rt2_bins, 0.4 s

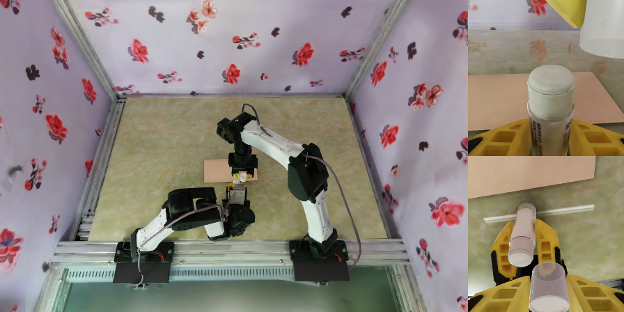R 243 -43 121, -23 -4 -97, -7 -100 6, 24. L 239 -21 42, 99 -5 -12, -4 -100 2, 25. Camera -175 -1 960, 51 -1 -86, -1 -100 0

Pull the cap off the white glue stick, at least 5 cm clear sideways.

0 135 99 130 130 129 127 255 130 124 142 113 122 133 255
